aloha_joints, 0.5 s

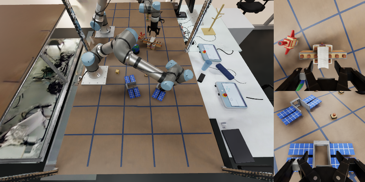R joints 64 -37 53 -77 -89 -177, 665 -548 56, -43 25 -87, 49 87 0, 88. L joints -105 -119 -83 -67 90 -83, 615 68 151, 1 1 -100, 92 -38 1, 68. Camera 434 -1131 991, -1 49 -87, 100 -1 -1
[-1.833, -2.084, -1.454, -1.161, 1.571, -1.445, 0.77, 1.119, -0.649, 0.917, -1.342, -1.545, -3.092, 1.00]

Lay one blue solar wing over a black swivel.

[-1.833, -2.084, -1.454, -1.161, 1.571, -1.445, 0.77, 1.120, -0.652, 0.968, -1.390, -1.545, -3.092, 1.00]
